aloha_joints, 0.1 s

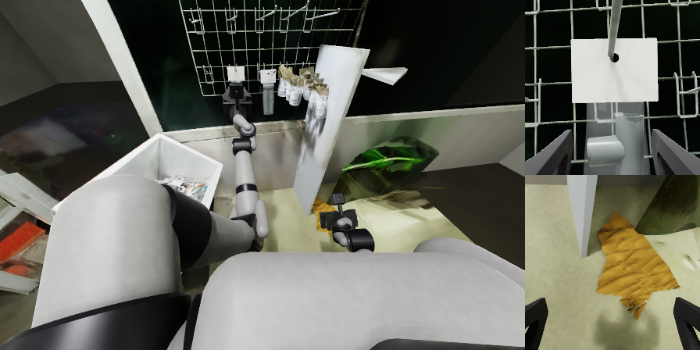R joints 41 18 4 -140 -6 49 -1, 419 -249 313, 73 -14 -66, -1 -98 20, 89. L joints -6 -23 6 -97 -24 -11 -2, 714 160 719, 88 10 47, 13 -99 -4, 53. Torso joints 196. Base. Camera 63 61 918, 70 0 -71, 0 -100 0
[-0.113, -0.405, 0.111, -1.695, -0.415, -0.196, -0.031, 0.59, 0.719, 0.314, 0.064, -2.449, -0.097, 0.847, -0.010, 0.99, 0.196, 0.000, 0.000, 0.000]

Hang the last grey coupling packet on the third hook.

[-0.097, -0.405, 0.106, -1.721, -0.414, -0.195, -0.031, 0.60, 0.719, 0.314, 0.064, -2.449, -0.097, 0.847, -0.010, 0.99, 0.196, 0.000, 0.000, 0.000]
